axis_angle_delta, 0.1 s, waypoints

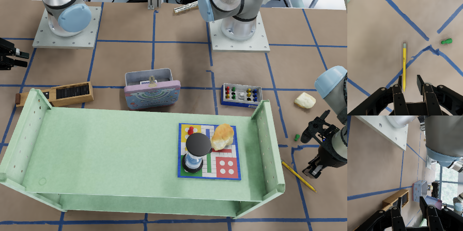R 305 -420 136, -17 85 -50, -10 49 87, 40. L 653 490 66, 0 0 -100, -69 73 0, 35. Camera 889 38 807, -49 5 -87, 1 100 5

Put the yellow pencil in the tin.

right position: 0.0 0.0 0.0; rotation: -0.60 -0.68 0.41 0.2; gripper: 4.0
left position: 0.2 -0.7 -1.8; rotation: -0.05 0.44 -0.90 0.2; gripper: 3.4
